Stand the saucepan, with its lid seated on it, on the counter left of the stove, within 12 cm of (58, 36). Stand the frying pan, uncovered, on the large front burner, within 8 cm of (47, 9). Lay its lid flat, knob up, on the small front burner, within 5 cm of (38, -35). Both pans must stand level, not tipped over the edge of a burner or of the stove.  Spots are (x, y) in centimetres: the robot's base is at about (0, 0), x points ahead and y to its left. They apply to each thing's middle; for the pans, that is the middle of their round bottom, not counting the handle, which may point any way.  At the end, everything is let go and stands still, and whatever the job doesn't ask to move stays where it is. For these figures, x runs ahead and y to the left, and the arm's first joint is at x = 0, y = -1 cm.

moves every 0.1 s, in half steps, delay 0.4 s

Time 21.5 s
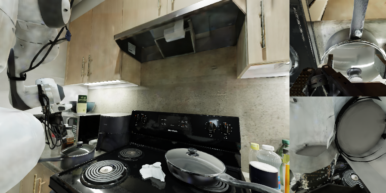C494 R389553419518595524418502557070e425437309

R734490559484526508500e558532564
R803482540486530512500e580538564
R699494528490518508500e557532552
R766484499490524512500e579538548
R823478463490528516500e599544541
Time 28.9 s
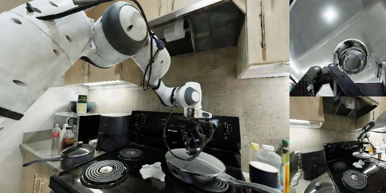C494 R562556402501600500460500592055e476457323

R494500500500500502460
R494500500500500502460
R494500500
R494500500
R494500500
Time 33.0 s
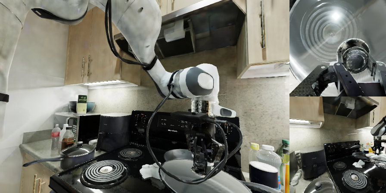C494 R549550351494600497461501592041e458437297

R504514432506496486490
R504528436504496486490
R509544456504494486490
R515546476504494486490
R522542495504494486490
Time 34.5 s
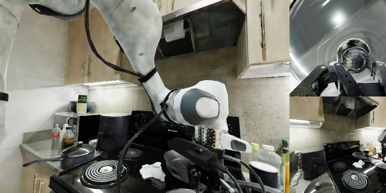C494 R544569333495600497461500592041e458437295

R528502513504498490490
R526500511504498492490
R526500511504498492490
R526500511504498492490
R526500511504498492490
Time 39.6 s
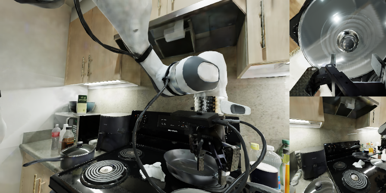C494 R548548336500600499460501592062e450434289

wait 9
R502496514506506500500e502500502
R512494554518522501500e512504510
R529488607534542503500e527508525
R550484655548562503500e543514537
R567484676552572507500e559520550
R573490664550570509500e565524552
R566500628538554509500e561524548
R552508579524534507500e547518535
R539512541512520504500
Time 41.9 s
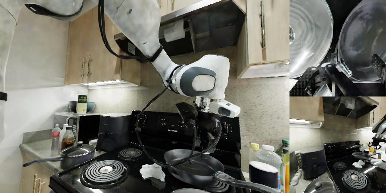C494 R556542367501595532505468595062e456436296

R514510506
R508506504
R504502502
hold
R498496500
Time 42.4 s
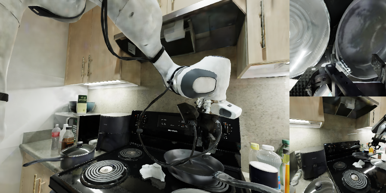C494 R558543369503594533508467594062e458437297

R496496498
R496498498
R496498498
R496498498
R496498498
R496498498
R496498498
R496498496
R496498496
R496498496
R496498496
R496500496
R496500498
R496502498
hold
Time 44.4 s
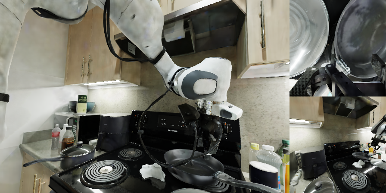C494 R559543369503594534508466594062e458437297

R494550494500500500480
R494578494500500500483
R496598496502500500493
R502590500
R508586508
R512576514
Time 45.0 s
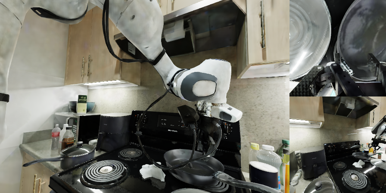C494 R557546368503594533509467594046e459437298

R513566518
R514554516
R516546516
R516540516
R516534516
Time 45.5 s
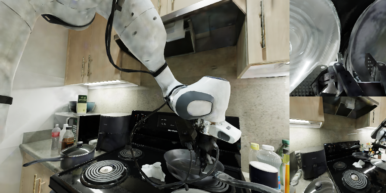C494 R555560368502594533510467594042e463439301

R518532516
R518530516
R520530517
R520530517
R520528517
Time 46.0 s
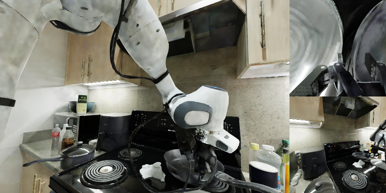C494 R555566369502594533510467594042e466441303

R520522517502496496486
R522516515502496496486
R522512513502498496489
R522512513
R520512513
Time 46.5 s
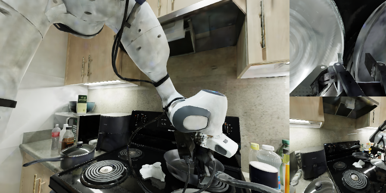C494 R555570370502594533510467594041e467442304

R516512510
R512510508
R506506506
R502500504
hold
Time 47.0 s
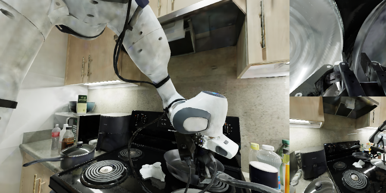C494 R556571371503594534509466594028e468443305

R498496500
R496496500500500500472
R496496498500500500472
R496498498500500500475
R496498498500500500485
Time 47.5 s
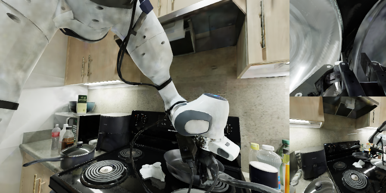C494 R558572372503594534508466594028e470445306

R496496498500500500493
R496496498500500500494
R496496498500500500494
R496496498
R496496498
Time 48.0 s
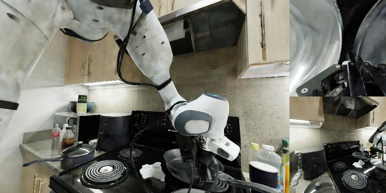C494 R558572372503594534508466594006e470444306

R496496498
R496496498
R496496498
R496496498
R496496498
R498496498
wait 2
R502496500
R504496500
R504482500
R504470500
R502442500
R500414502
R472392503
R446378502500498500494
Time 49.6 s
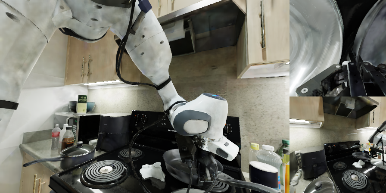C494 R557572371503594534508466594006e469444306

R418406502498494500494
R398436497498490500494
R392466493496488500494
R418484492496490500494
R422488494496488500494
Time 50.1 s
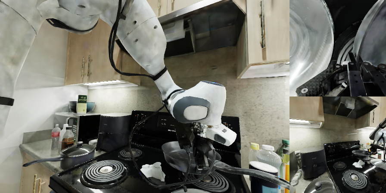C494 R555562372503594535507465593006e464440303

R424486498498484498494
R416484502498482496494
R434480502500484496494
R430478504500482494494
R428476504500482494494
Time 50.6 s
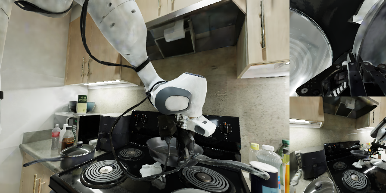C494 R536556372498594535501465594006e451435295

R418478506502480494494
R436478508502484494494
R432478508502482494494
R430476512502482494494
R420476514504480494494
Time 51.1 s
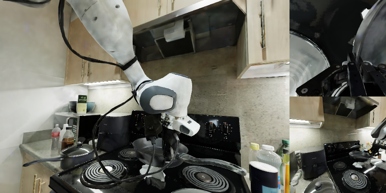C494 R523556372495594533493466594006e445433292

R436476514504484496494
R432476514504484496494
R430474514504482496494
R418476516504480496494
R436476516504484496494
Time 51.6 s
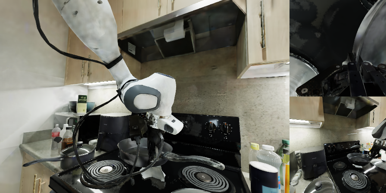C494 R506556372491594532481467593006e437432286

R430474516504484496494
R426474516504482496494
R415474520504480498494
R433474518504484498494
R431482518504486498494
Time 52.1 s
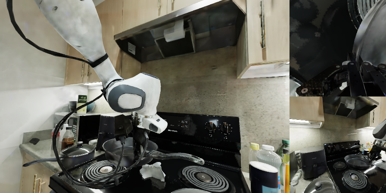C494 R492557373488594531471467590006e431432281

R429492518504488498494
R419500518504488498494
R439496518504490496494
R457514519504494494494
R475524519506498492494
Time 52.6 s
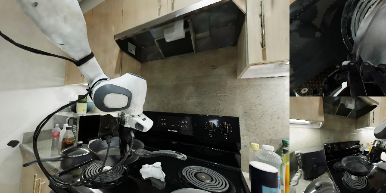C494 R477557374485594530463467587006e426433276

R485534520506500494494
R489534522504500494494
R497532524
R503528528
R507522530
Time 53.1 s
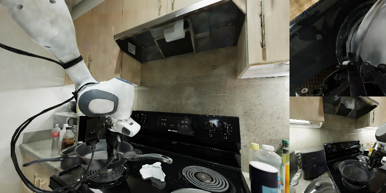C494 R465562373483594529459466585006e425433275

R509518530
R509514530
R509508532
R509508532
R511508532504498496494
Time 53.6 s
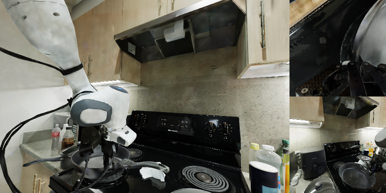C494 R463569372484594529459467585006e427432279

R511504532504498496494
R511502532
R509500530
R509500530
R509498530
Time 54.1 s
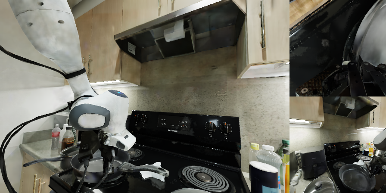C494 R463572372484594529459467585006e430432282

R509498530
R507498528
R505498522
R504498514
R502498506
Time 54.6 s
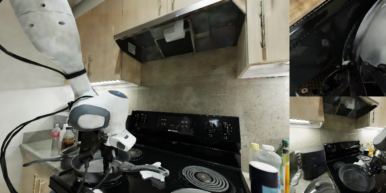C494 R463572373485594530458467585006e430432283

R498498498
R498498496
R498498494
R498498494
R500498494
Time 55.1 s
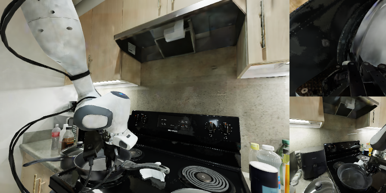C494 R464573377485594530458466584006e432432287

R500498494
R500500494
R500502492
R500502494500500500536
R500502494500500500536
R500502494500500500534
R498506490498500502525
R496512488498500502516
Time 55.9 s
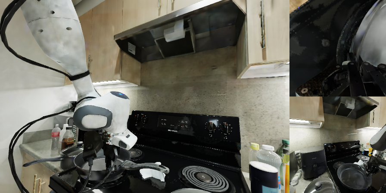C494 R464573377485594530458466584007e432432287

R496514486496498502508
R496512490
R498510494
R498506498
R500504500
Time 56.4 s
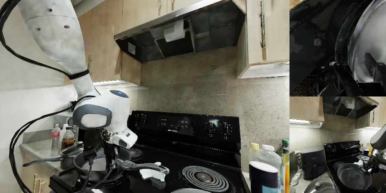C494 R464572377486594532458465584042e431432286

R500504500
hold
hold
R504480496
R506458492
R510428484
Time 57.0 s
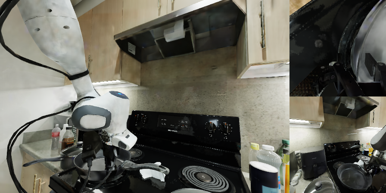C494 R464573376485594531458466584042e431432286

R515402478
R515374474504506500540
R511354474504506500540
R505344478504508500540
R500344484502508498534
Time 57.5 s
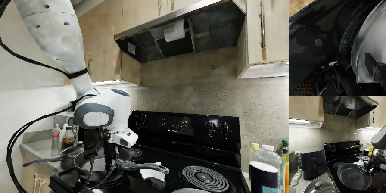C494 R465570375484594529455467583042e429432282

R498358486502506498525
R498376488500506498516
R500416490500506500507
R502452490498506500500
R502478492498506500500
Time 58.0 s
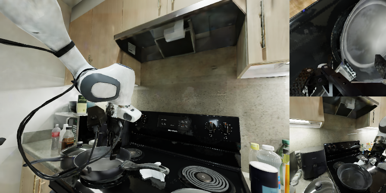C494 R466546373483594530456466583076e416436265

R502492494498506502500
R502494494498506502500
R502494494498506502500
R502492496
R502492498
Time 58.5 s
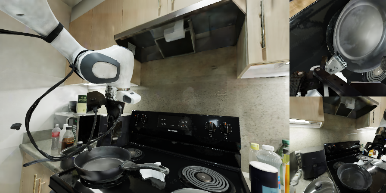C494 R466534372485594531456465583088e410439258

R500492500
R500494500
hold
hold
hold
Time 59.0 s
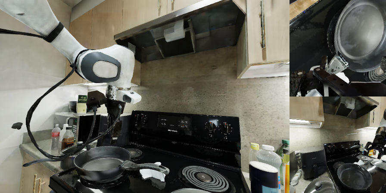C494 R466534372484594531458466584088e410439258

hold
hold
hold
hold
hold
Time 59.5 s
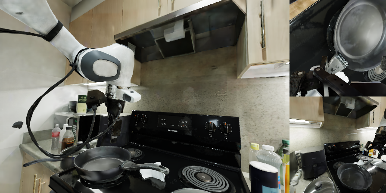C494 R466533372485594531458466584088e409440258

hold
hold
hold
hold
hold
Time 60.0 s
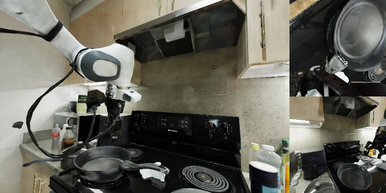C494 R466533372485594531458466584088e409440258

hold
hold
hold
hold
hold
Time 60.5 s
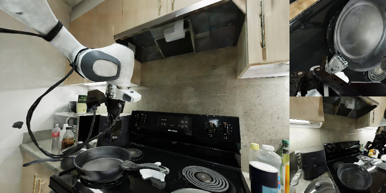C494 R466533372485594531458466584088e409440258

done
